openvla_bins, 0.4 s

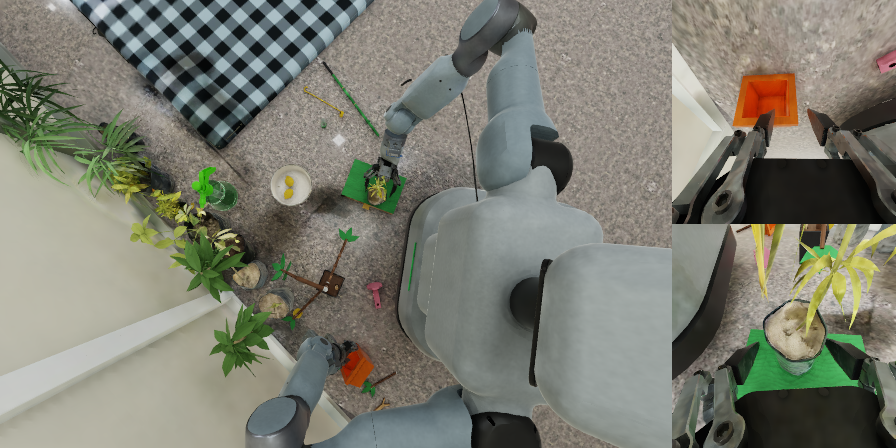R 156 -112 1165, -15 73 67, -97 -23 3, 90. L 60 461 1107, 40 34 85, 60 -80 4, 46. Camera 1251, -1 -6 -100

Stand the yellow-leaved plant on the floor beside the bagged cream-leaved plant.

126 135 134 128 128 128 228 128 128 128 128 128 128 113
